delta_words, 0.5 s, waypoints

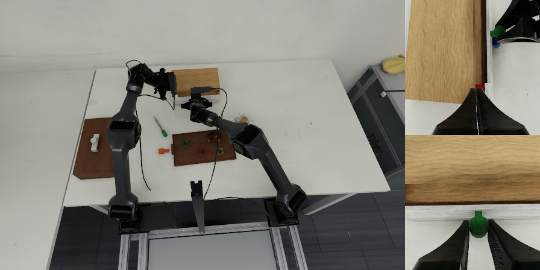R -42 890 689, -5 65 76, 100 0 7, 20. L -153 817 710, 46 82 33, 6 34 -94, 0. Camera 954, -1 87 49, 100 1 0

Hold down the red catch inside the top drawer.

R right 1 near 17 tipnear 2 close 7 L right 0 tipaway 0
